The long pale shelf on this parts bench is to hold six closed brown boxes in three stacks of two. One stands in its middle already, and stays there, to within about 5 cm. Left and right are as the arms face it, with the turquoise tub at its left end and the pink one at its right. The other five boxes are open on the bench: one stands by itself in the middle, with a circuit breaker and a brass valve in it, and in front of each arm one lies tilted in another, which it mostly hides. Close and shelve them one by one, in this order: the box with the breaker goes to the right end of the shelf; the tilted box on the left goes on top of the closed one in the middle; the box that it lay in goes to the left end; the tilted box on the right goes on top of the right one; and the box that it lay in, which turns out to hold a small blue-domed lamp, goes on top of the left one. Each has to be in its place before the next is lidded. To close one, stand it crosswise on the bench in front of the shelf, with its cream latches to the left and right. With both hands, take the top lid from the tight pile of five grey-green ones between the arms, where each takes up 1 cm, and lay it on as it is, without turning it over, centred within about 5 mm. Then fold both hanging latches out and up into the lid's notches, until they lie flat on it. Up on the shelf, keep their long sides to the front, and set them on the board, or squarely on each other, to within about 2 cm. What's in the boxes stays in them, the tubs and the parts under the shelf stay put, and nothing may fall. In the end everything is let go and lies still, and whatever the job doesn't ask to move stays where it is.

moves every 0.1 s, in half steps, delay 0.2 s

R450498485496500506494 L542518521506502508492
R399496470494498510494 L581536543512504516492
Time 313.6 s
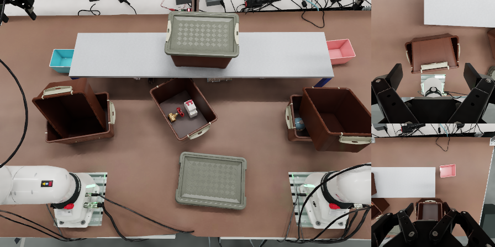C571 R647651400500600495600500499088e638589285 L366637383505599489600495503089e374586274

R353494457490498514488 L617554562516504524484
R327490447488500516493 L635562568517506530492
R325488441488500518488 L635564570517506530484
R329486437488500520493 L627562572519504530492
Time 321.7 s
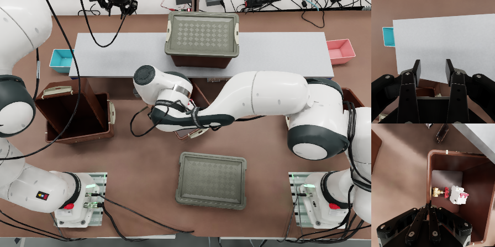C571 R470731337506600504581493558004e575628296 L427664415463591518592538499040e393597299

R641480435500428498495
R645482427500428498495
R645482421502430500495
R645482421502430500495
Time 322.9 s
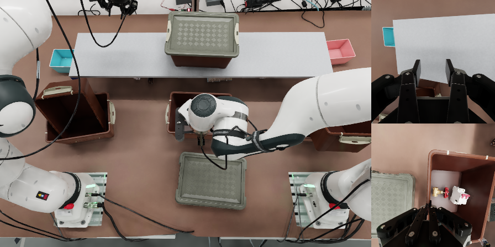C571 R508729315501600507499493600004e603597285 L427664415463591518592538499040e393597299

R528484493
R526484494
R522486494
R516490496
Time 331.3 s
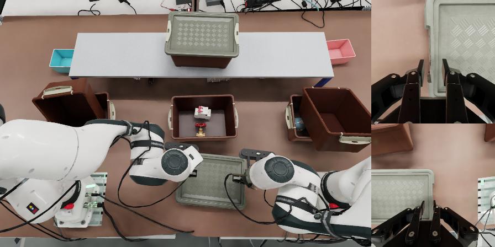C571 R552737266498600499599502489028e633587246 L486736275499600502599501488029e401590268

R504534508 L506540490494498498500
R504524508 L508530490496498496500
R502516508 L512522492
R502512508 L512516492
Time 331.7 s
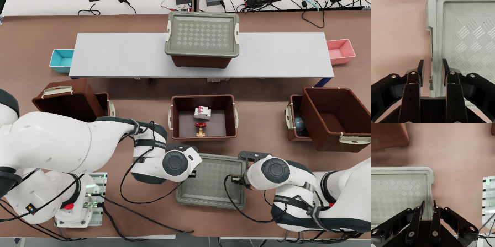C571 R553743265499600498599501488028e625587252 L485742274498600501599502489029e405592273

R502510508 L510514492
R502510508 L510514492
R502510508 L510516492
R502510508 L510516492
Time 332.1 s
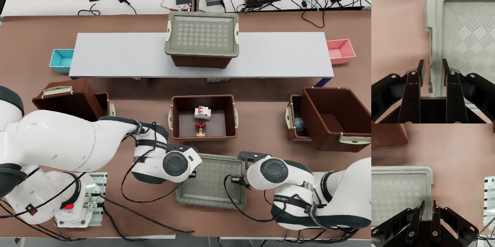C571 R553745265499600498599501488028e623587254 L485744274498600502599502489029e406593274

R502508508 L510516492
R502506508 L510514492
R502504508 L510512492
R502502508 L510510492
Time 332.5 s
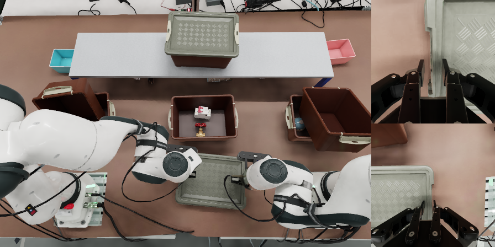C571 R553746265499600498599501488028e622587255 L485744274498600502599502489029e406593274

R502502508 L508508492
R502502506 L506508494
R504502506 L504506496
R504502506 L502504498
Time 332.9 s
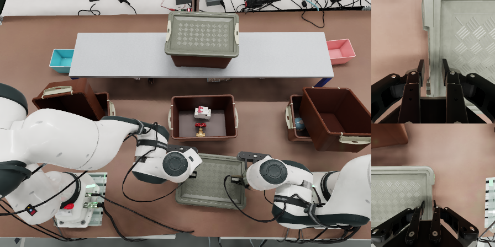C571 R553746265499600499599501489028e621587255 L486745274499600501599501489029e407593275

R504502504
R504502504
R504502502
R504502500
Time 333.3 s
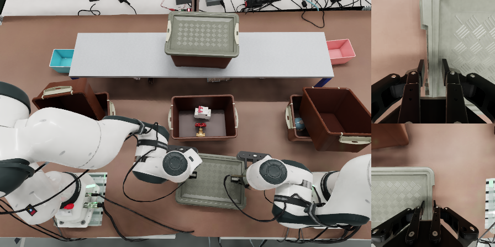C571 R553746266499600500599501489028e621587255 L486746273500600500599500489029e408594276

R504502498
R504502498
R504502498
R504502498
R504502498
R504502498
R504504498 L500502500
R504506498 L500504500
R504506498 L500504500
R504506498 L500504500
R504506498
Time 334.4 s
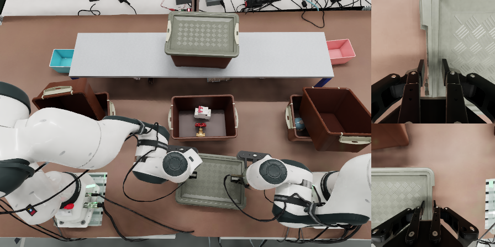C571 R553746266499600500599501489028e621587255 L487746273500600500599500489029e408594276

R504506498
R504506498
R504506498
R504506498
R504506498
R504506498
R504506498
R504506498
R504506498
R504506498
R504506498498500498471 L498502500498500500472
R504506498498500498471 L498502500498500500472
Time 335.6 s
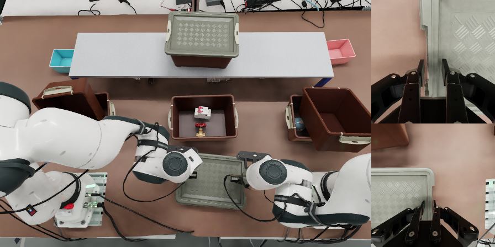C571 R553746266499600501599501489028e621587255 L487746273500600500599500489029e408594276

R504506498498500498471 L498502500498500502473
R506502496498500498481 L496502498498500502485
R504502496498500500483 L498500498498500500488
R500500498498500500488 L498500498498500500488
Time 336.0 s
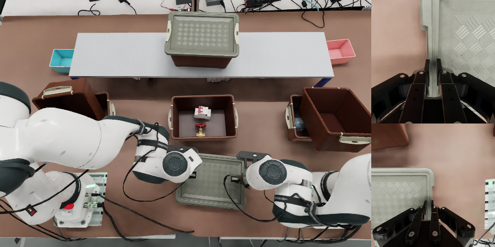C571 R553746267500600501599500489014e621587255 L486746274500600500599500489012e408594276

R500500498498500500488 L498500498498500500488
R500500498498500500488
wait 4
R500486498 L498484498
R500470498 L498470498
R500440502 L498440502
R498410504 L496410506
R494376512 L492376516
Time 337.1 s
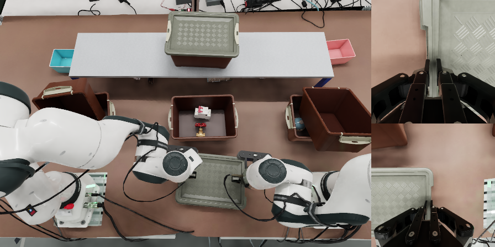C571 R554745266502600498599498489012e624587253 L487745273500600498599500490012e406593274

R490352518506500508490 L488350524508502500490
R484344526506500510490 L483344532510502500490
R481348530506498512490 L481348534510502500490
R479374546502496512490 L477376548508500500490
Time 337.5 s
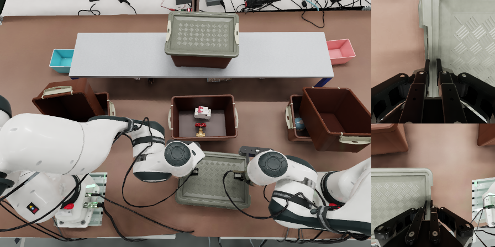C571 R555734269505600498599494489012e634587244 L488734275500600496600500490012e401590269

R477400564500494512490 L475406560
R474432590498492510490 L471440581502496498490
R472456612496490506490 L468462597500494500490
R468470623496490504490 L464476605498492500490
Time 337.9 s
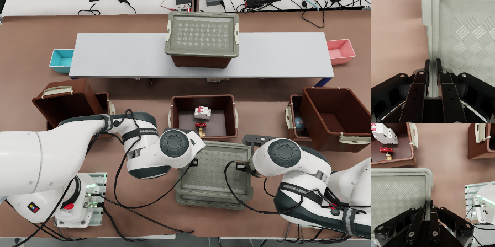C571 R554719277503600502599498489012e646590235 L487718283500600500600500491012e391587258

R466480627494490504490 L460484607498492502490
R462488627494488504490 L458490607496492504490
R464492627494488502490 L460492607496492504490
R466492627494488502490 L462494609498494506490
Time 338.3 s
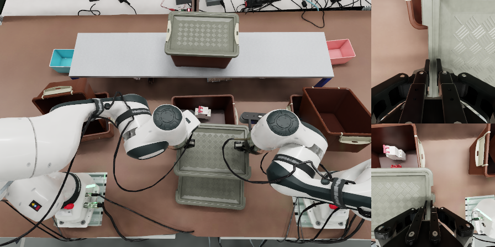C571 R552715296501600503600499493012e640588240 L485715300502600501600498495012e390587260

R468492627494490502490 L464494609498494506490
R470494621494490502490 L466496603498494506490
R470498613494490502490 L466498597498494506490
R474506596496492502490 L471506581498496506490
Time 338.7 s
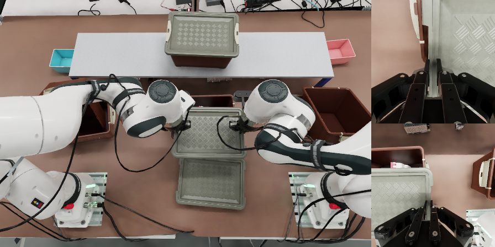C571 R549716316501600502600499497012e630586254 L482715317502600501600498499012e392587267

R479514580496492502490 L475514570498498506490
R483522562498494502490 L479522554
R489526550 L485528546
R491514534 L487518530
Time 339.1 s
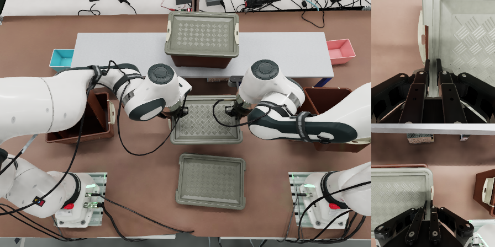C571 R547719331501600500600499499012e624587267 L480718330501600500600499502012e394589274

R492500520 L488504516
R492486512 L488490508
R492478508 L488482504
R492476508 L488478502
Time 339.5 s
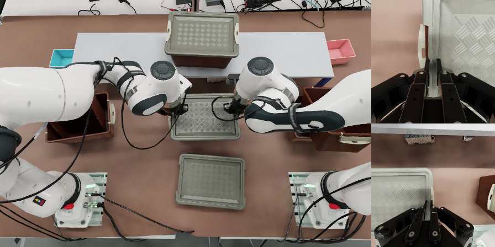C571 R547724335501600499600499500012e621588274 L479724334501600499600499502012e396591280

R492476508 L488478502
R492476506 L488480502
R492478502 L488482498
R496482498 L492486494
